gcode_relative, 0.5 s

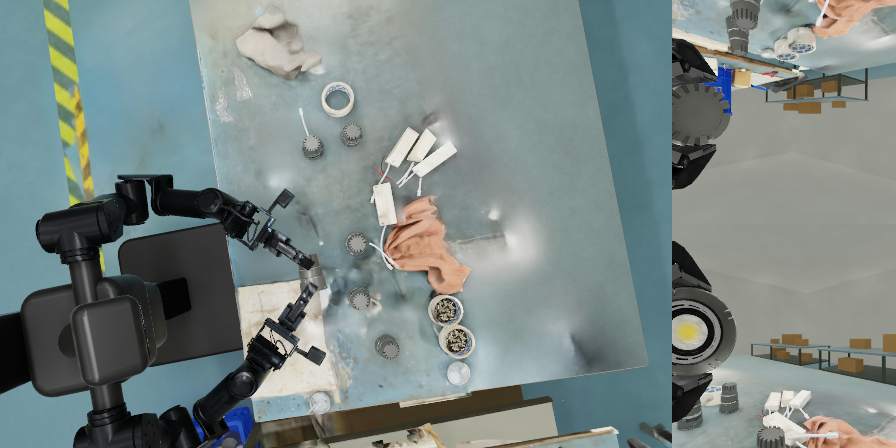R 459 -3 263, 71 71 0, 0 0 -100, 73. L 458 48 263, 71 -70 0, 0 0 100, 58. Camera 536 85 1464, 1 4 -100, 98 -20 0

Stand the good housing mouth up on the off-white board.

T1 G91 G1 X0.0 Y0.6 Z0.0 A0.2 B-0.1 C-0.1 S48.1
T2 G91 G1 X0.8 Y0.3 Z-0.4 A-0.1 B-0.1 C0.2 S75.0
